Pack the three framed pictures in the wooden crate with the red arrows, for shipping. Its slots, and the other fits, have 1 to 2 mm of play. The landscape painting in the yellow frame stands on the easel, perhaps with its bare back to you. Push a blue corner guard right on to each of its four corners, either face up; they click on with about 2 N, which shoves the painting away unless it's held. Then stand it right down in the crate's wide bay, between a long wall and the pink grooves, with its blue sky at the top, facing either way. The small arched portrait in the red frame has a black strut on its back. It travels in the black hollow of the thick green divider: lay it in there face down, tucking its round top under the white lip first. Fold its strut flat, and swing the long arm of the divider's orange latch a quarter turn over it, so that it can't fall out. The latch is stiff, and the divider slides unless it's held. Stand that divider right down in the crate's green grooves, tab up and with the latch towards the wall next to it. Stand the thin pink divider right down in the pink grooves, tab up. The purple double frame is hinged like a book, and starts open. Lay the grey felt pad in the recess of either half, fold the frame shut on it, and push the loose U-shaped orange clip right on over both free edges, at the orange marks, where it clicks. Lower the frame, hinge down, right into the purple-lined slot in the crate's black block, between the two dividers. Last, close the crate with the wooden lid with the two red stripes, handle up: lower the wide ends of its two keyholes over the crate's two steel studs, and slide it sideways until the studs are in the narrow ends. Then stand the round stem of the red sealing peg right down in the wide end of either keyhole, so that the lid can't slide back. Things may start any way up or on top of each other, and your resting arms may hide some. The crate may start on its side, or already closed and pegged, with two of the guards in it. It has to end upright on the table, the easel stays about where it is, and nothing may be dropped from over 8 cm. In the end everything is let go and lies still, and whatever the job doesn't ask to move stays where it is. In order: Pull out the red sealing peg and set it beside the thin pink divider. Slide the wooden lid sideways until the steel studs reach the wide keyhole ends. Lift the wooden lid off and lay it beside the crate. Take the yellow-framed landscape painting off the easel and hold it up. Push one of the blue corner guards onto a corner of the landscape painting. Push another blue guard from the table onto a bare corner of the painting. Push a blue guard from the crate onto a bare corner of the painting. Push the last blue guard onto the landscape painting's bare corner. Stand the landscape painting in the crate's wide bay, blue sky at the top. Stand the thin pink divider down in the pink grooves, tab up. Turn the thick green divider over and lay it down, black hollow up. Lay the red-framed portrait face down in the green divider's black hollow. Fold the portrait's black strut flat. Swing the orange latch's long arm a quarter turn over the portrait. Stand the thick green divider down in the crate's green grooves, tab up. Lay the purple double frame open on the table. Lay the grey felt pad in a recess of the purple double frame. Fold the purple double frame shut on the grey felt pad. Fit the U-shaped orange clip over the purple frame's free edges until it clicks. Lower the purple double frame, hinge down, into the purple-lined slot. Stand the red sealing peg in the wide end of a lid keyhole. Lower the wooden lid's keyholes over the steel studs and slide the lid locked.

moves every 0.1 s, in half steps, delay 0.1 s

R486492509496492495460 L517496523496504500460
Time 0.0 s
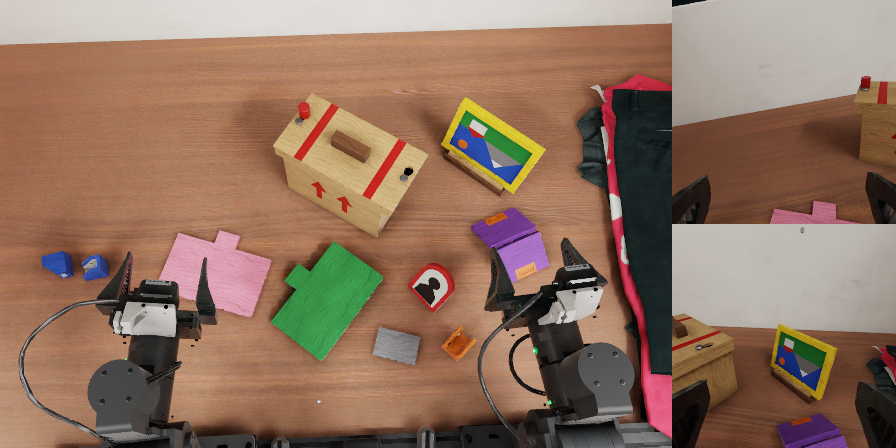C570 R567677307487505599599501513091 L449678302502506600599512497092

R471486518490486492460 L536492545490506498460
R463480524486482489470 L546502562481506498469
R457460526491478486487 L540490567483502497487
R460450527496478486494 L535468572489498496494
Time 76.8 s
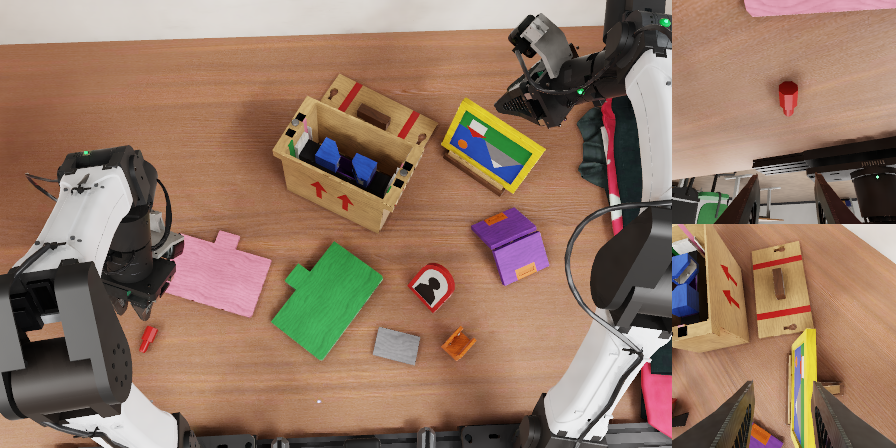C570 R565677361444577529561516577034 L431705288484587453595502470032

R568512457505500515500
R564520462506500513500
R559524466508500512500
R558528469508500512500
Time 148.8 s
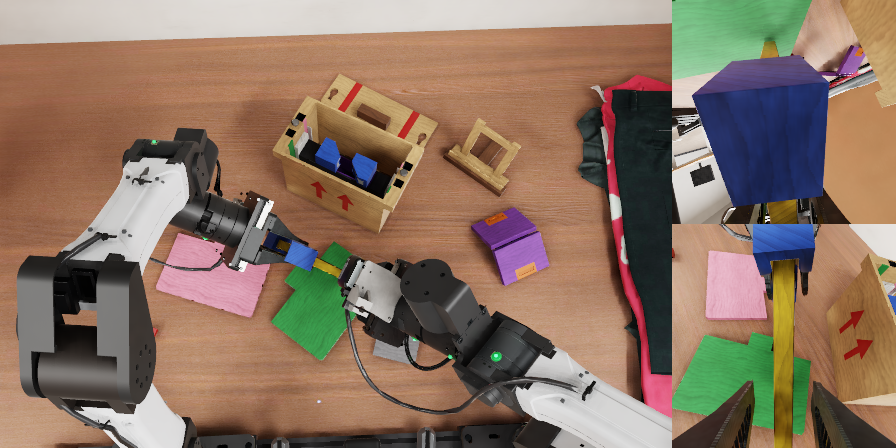C570 R509691299436558550544475586035 L493690307584550480540467586024

R485494516501502502500
R491496513
R492500510500502500500
R493506508
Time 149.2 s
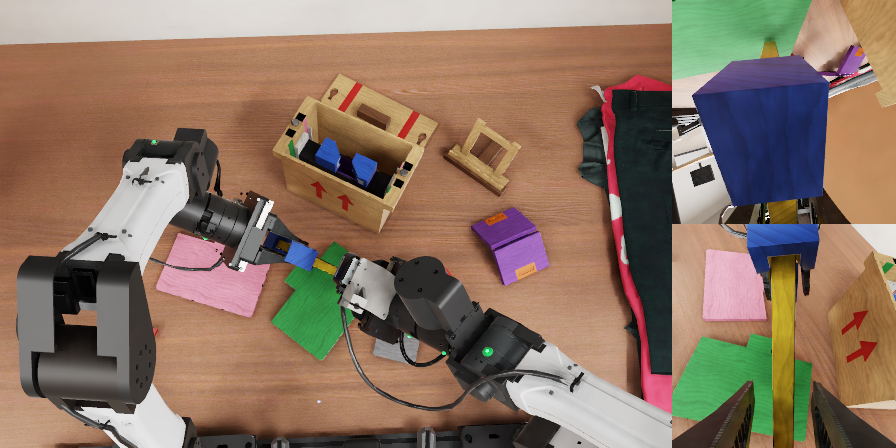C570 R508693300436558550545475586035 L493690307584550480540467586024

R494506507
R496504506
R495504504
R497504503
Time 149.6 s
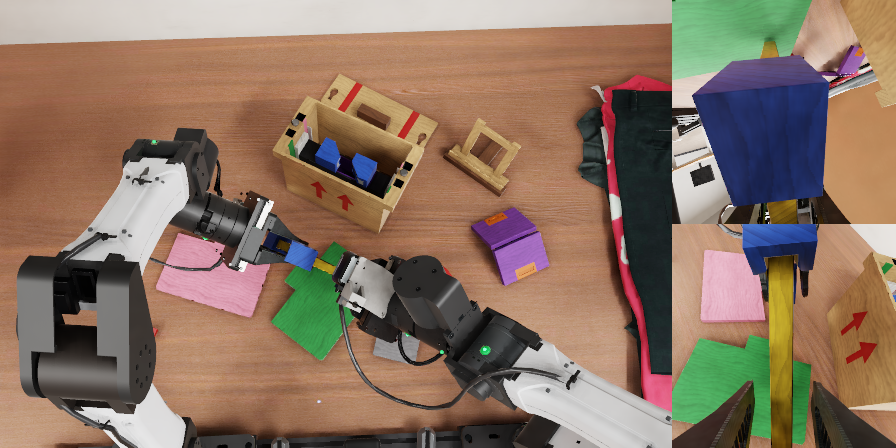C570 R508693301436558551545475586035 L493690307584550480540467586024

R497504503
R497504503
R497502503
R497498503
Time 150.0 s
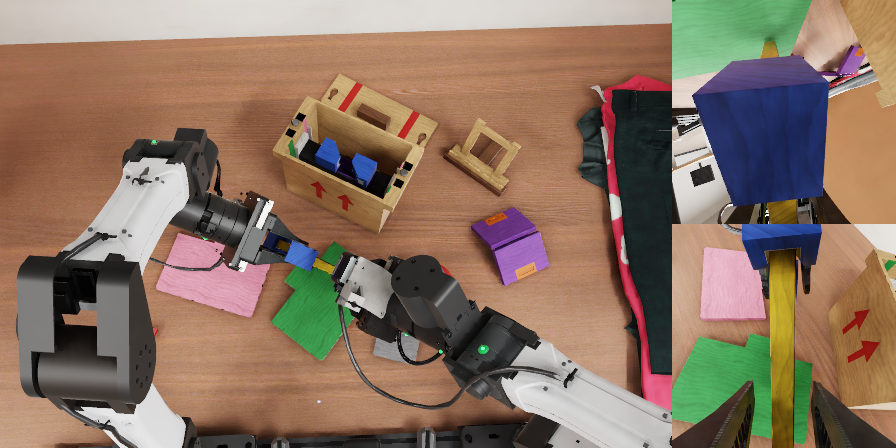C570 R507694301436559550545475586035 L493690307584550480540467586024

R497496503
R497494503
R497494503
R499494503
R499494503
R496494502
R497494503500500500466
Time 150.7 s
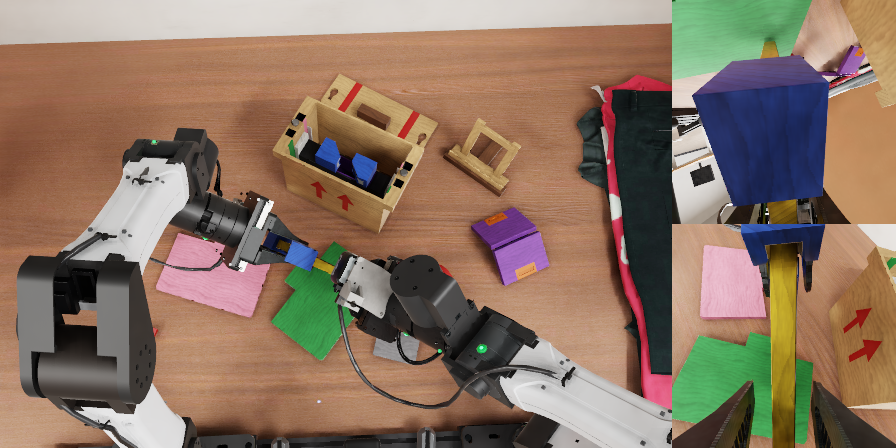C570 R507694301437559550545475586035 L493690307584550480540467586024

R499494503500500500466
R498492501500500500490
R496492502500500500490
R496494502501500502490
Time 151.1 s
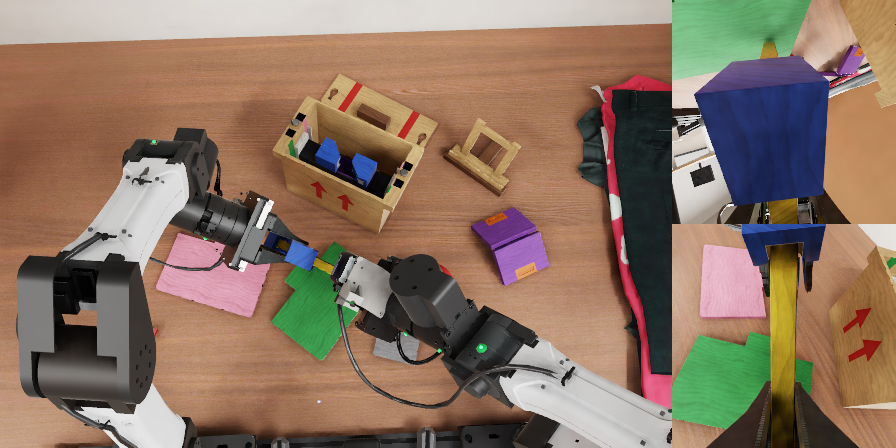C570 R507694301437559550544475586011 L493690307584550480540467586024

R497494503
R499494503
R498494501
R498494501
R498494501 L500500500500500500524
R499494503 L500500500500500500524
R498496501 L500500500500500500518
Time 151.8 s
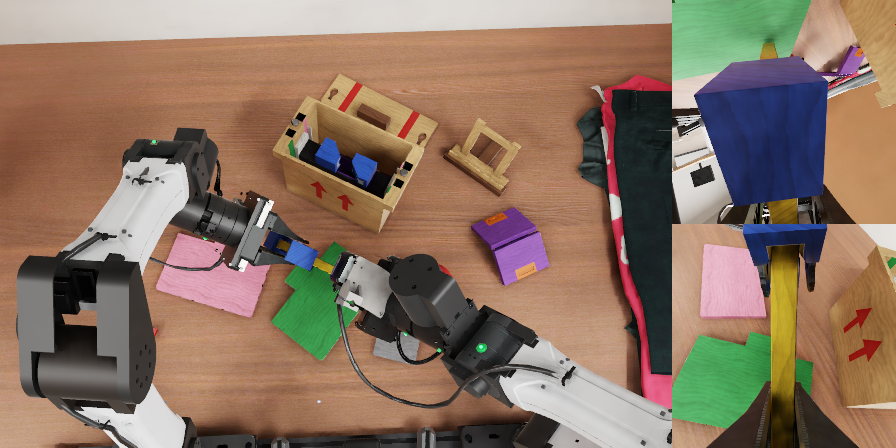C570 R507694301437559550545475586011 L493690307584550480540467585047

hold
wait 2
L500500509
L499502516
L498494514498500496500
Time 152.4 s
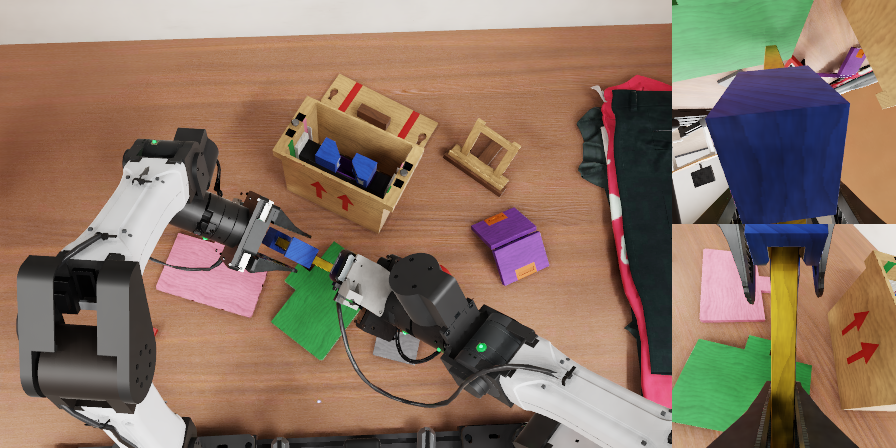C570 R507693301436559550545475586011 L493690307584550480540468586047

L498484510498502496500
L500472504497504495500
L502468504498506492500
L502466504498506490500
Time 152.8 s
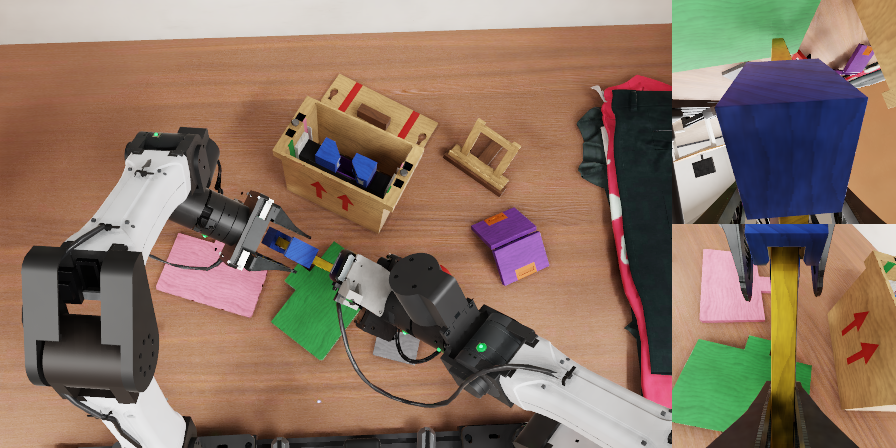C570 R507693301436559550545475586011 L493688305583549474542473587047

L502466504499506489500
L502466504502504490500
L503470505504504489500
L503472505505502491500
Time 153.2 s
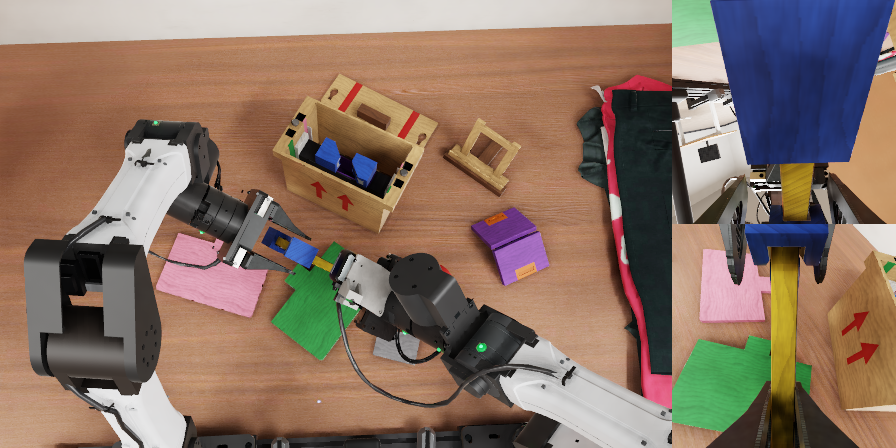C570 R507693301436559550545475586011 L493684304584545470545475586047

L503476505505502491500
L501480506503500492500
L502482504501500493500
L501482502499500494500
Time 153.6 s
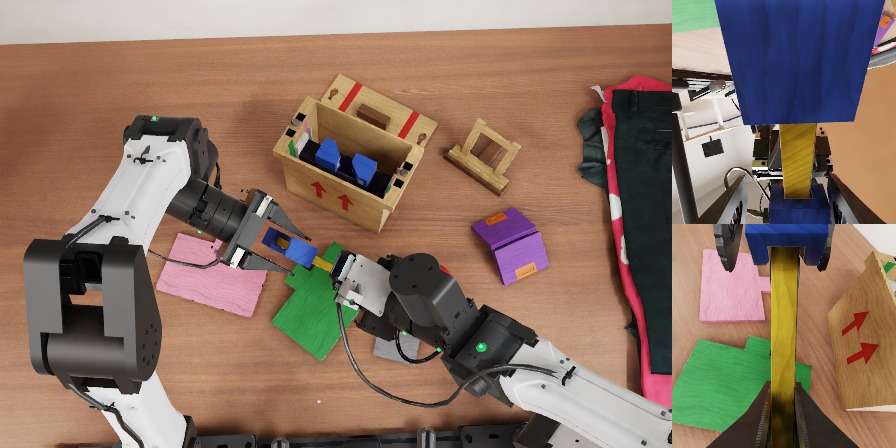C570 R507693301436559550545475586011 L493682303584543467546475585047

L502484504499500494500
L502486508502498495500
L501490511505498496500
L501490511503496497500
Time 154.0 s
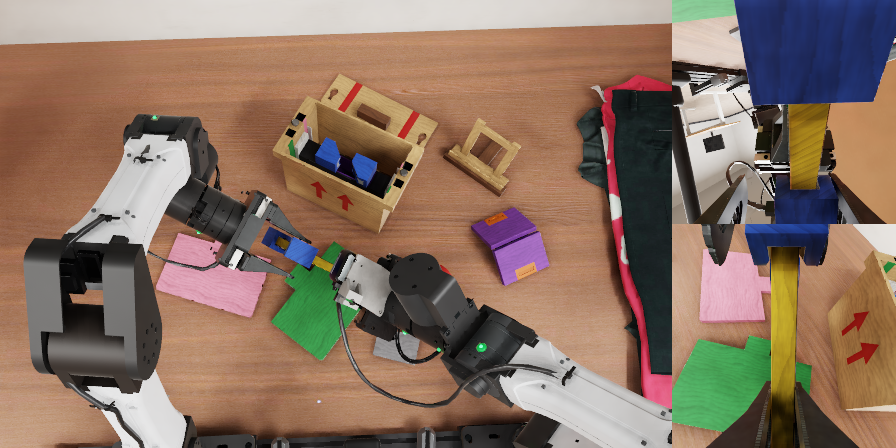C570 R507693301436559550545475586012 L493681301584542466547476585047

L501490511
L501490511
L502492508
L501494506
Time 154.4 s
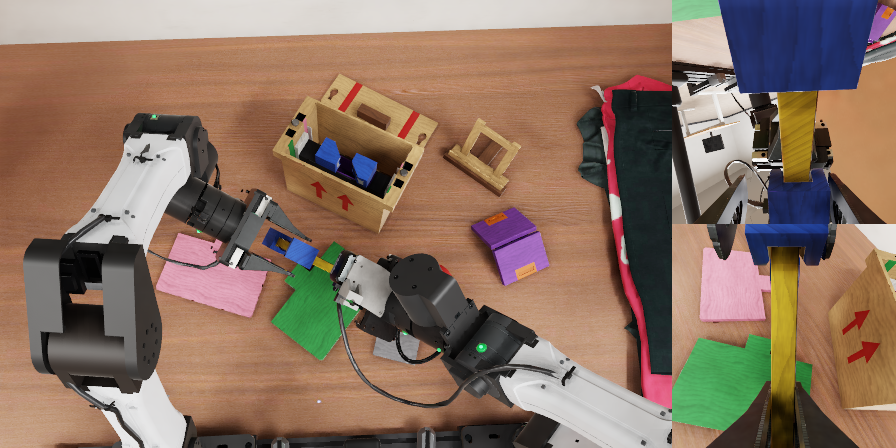C570 R507694301437559550545475586012 L493680302585541467546475585047

L502496504
hold
hold
hold
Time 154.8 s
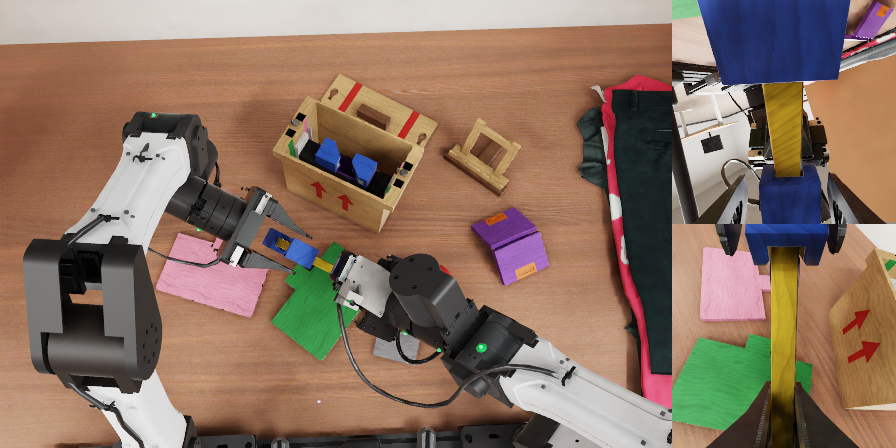C570 R507694301437559550545475586012 L493680303585541467545474585047

hold
L500500500500500500460
L500500500500500500460
L499500498500500500475
L499502498500500500475
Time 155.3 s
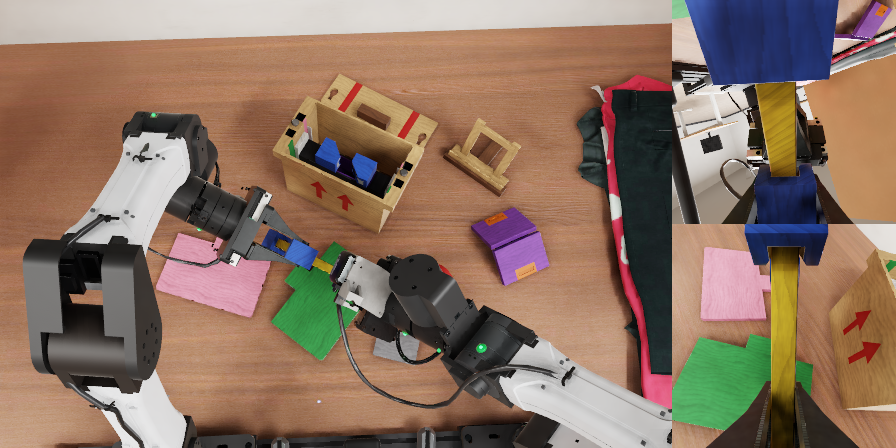C570 R507694301436559550544475586012 L494679303585541468545474585026

L499502498500502500475
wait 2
R501488502501500502490
R501480502504500505490
R500472500503502501490
R500466500501502497490 L499506498
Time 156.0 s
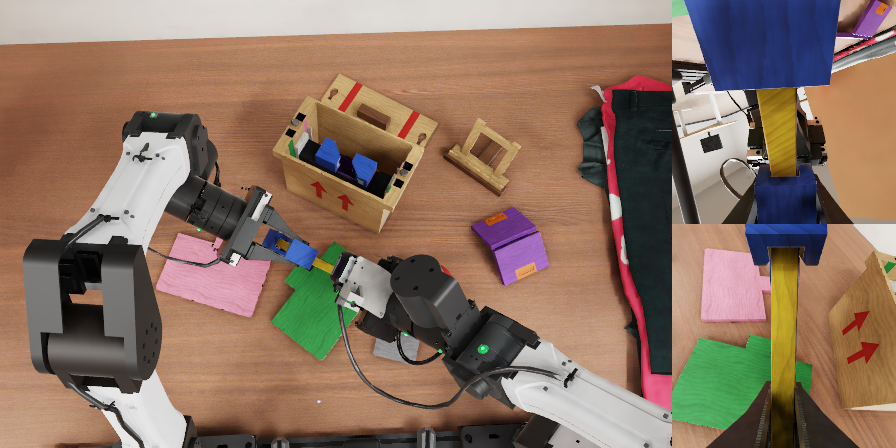C570 R507693300436558550545475586012 L494679303586540468545473585026

R496472502497504488490 L499506498
R491474504493504485490 L499506498
R489470505493504485490 L499504498
R487466506494504487490 L499506498
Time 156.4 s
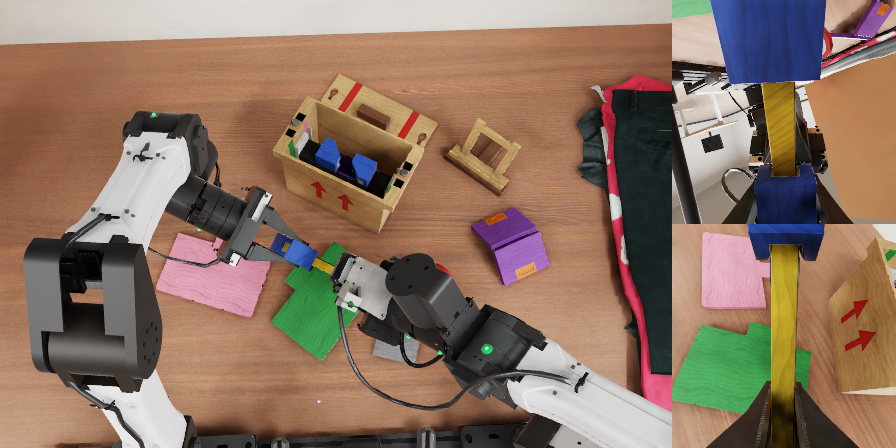C570 R509692299443566549544474586012 L493680303585541467545474585026

R485464507496504486490 L499506498
R485460507497504488490 L501506497
R484458508495504489490 L501506497498500501490
R481456507495504489490 L501506497
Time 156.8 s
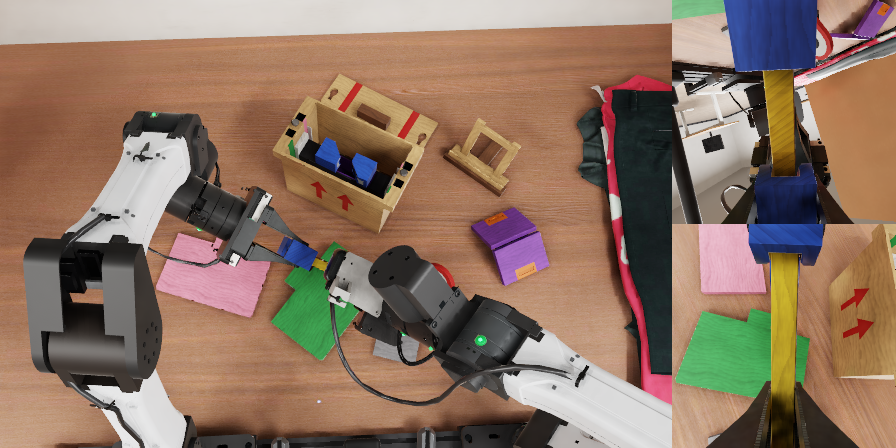C570 R511690298452574547543473586012 L493680303585541467546473585027

R477454508497504493490 L499506498
R476452509499504494490 L499508498
R470450512502502504490 L501508497496502502490
R466446513505500511490 L500510496
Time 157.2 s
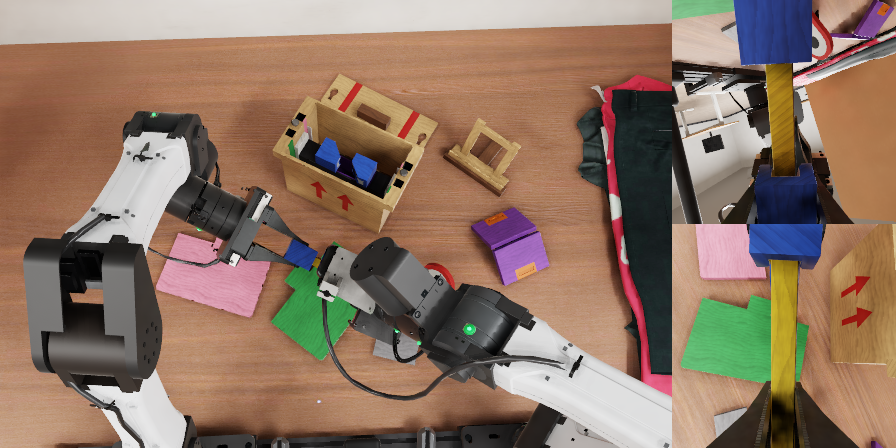C570 R511688297461581544542473587012 L493680303585541467546473585027

R466450513507500515490 L499510498
R466450513507500515490 L498508496
R472458511505500511490 L498506496
R476466511503500507490 L499506498499500503490
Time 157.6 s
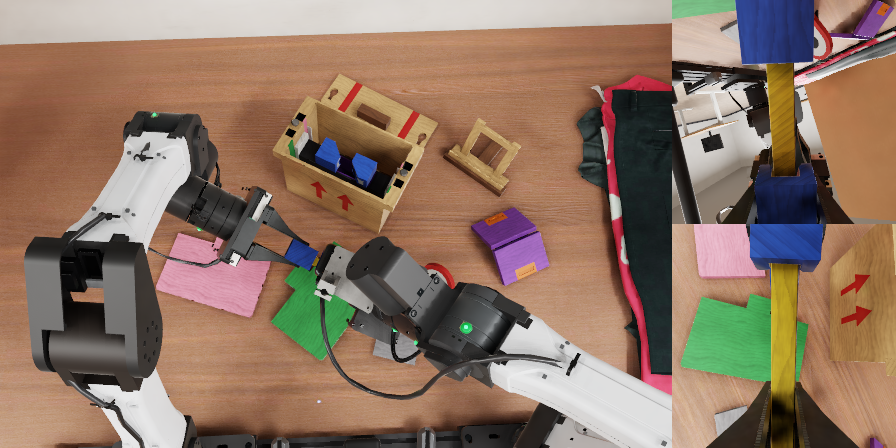C570 R511688297462581544542473586012 L494680303585540467545474585027

R478470510503500507490 L497504499
R482474508503500505490 L497502499
R484480508502500504490 L497500497
R487484506501500502490 L497500499500500500490
R490490507500500500490 L497498499
R490490507
R490490507
R490490507
R490490507
R490488507
R492490506 L500496500
R495490503
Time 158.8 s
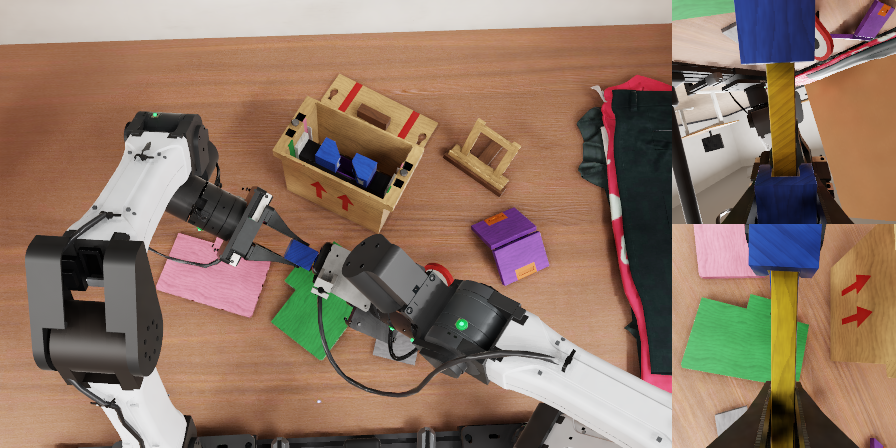C570 R510688298462582544542473587012 L493680303585540467546474585027

R496492502
R497492503
R497494503
R497494503
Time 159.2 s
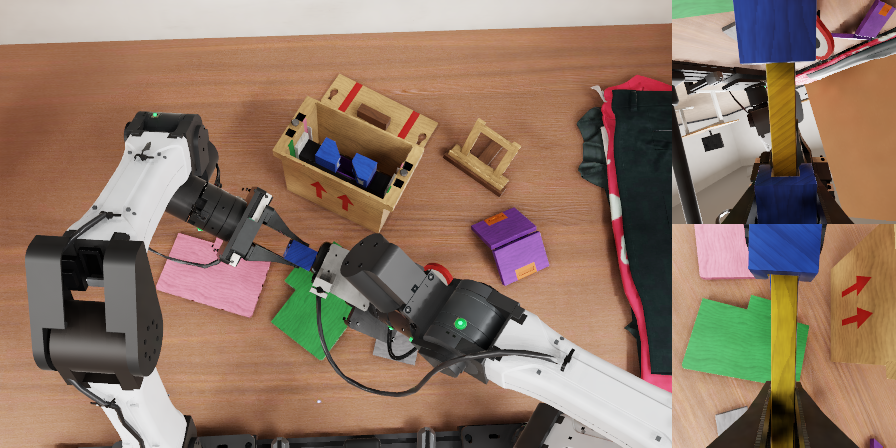C570 R510687298462582544542473587012 L493680303585540466546474585027

R497494503
R499494503
R499494503
R499496503
R499496503
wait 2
L500500500501498502516
L500500500501498502516
L499500498501500502513
R506514495 L501496497
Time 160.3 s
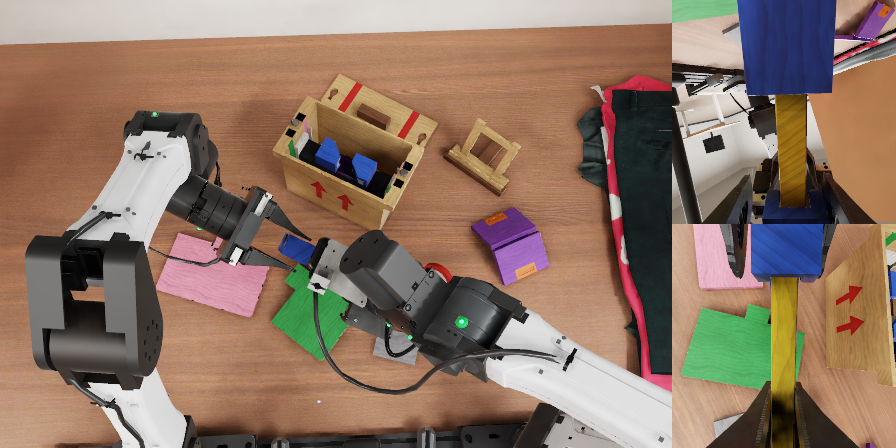C570 R508684299460579546543472586012 L493680303585541466546474585041

R511520490495500494490 L502496499
R511520490495500494490 L502494499
R510520493495500494490 L503496501
R508518494496500495490 L501496502503498497500
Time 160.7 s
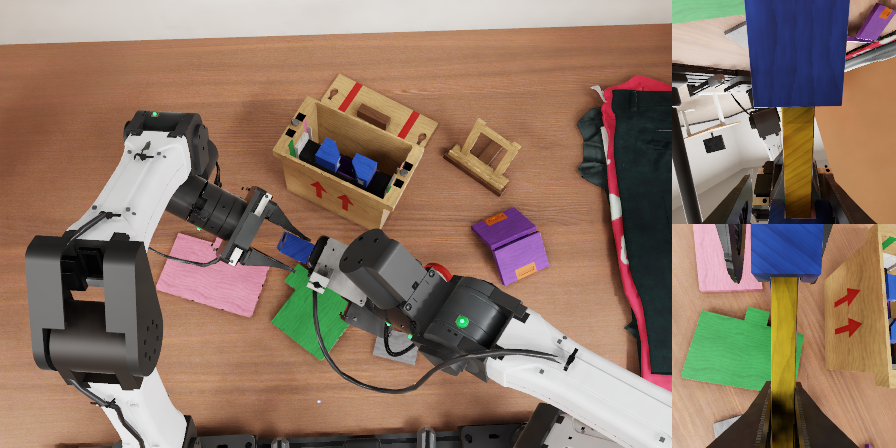C570 R509684299460580545543472586012 L493680303584542466546475585041

R508516494 L500506504
R507516492 L501514506500498496500
R506514493 L500524509497498493500
R503508497 L500534509494498492500
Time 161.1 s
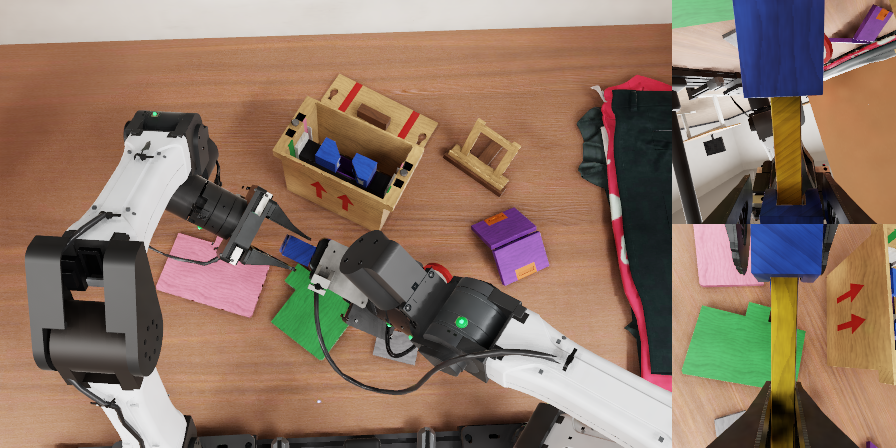C570 R509686298462581544542473586012 L493681303585542467546473584041

R502504499 L500536509494498492500
L497534508495498494500
L497530508495498494500
L498530510495498494500
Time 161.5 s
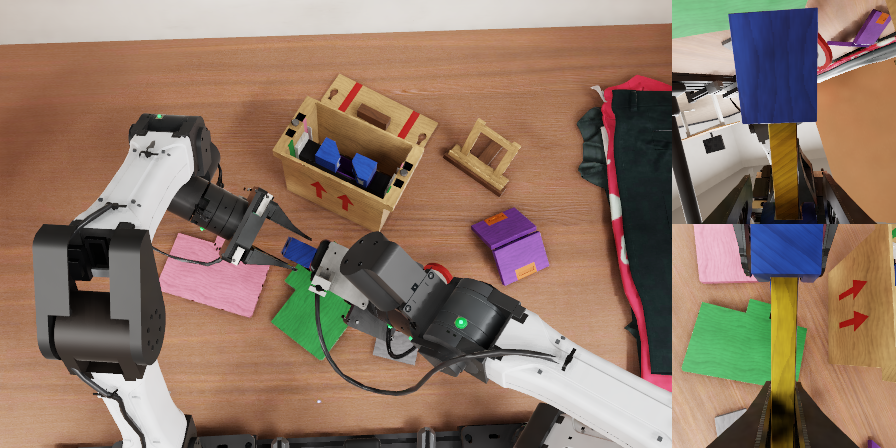C570 R510686298462581544542473586012 L493684304585540467546473585041

L498532510495498494500
L497530508494498492500
L497530508492498493500
L498528505492498493500
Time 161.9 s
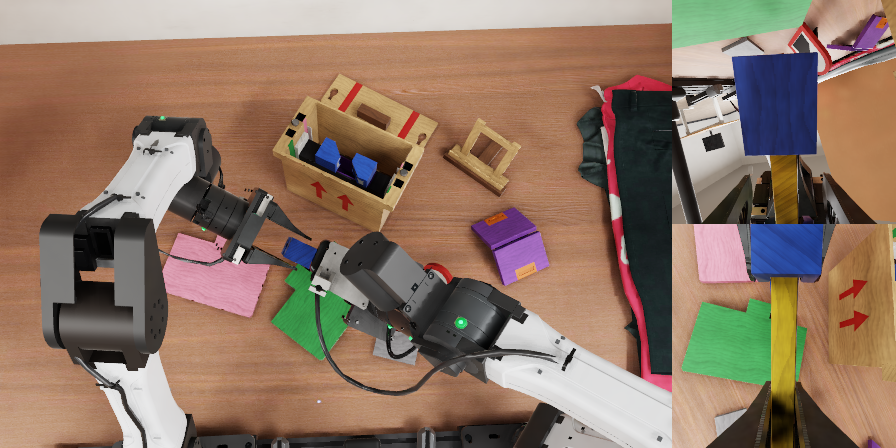C570 R510686298462581544542473587012 L493687306586539466546473585041

L499520503493498494500
L499514503496496495500
L499512503496496495500
L499512503496496495500
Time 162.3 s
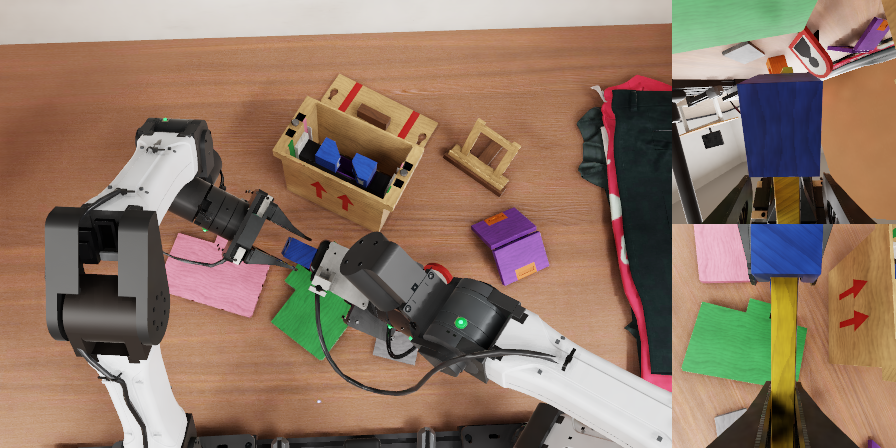C570 R510686298462581544542473587012 L493689306586537466545473585041

L498510501494498496500
L498510501494498496500
L498510501
L499506498
